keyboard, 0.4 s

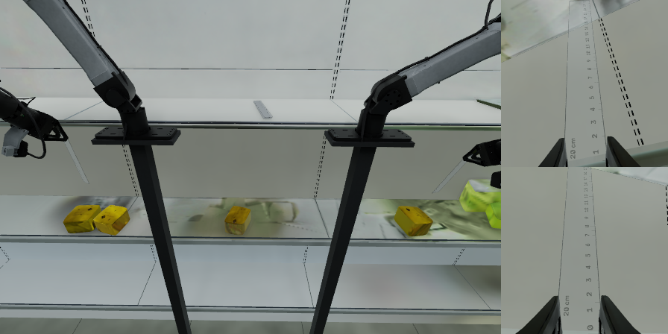R 687 346 669, -8 63 77, -98 10 -19, 27. L -564 281 670, 15 76 63, -91 -14 38, 27. Camera 255, 0 50 87, 100 0 0

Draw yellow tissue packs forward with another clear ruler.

R> a31 r84 s11 k11 q9 l8 x10 L> d42 r101 w12 k15 e14 j12 x11
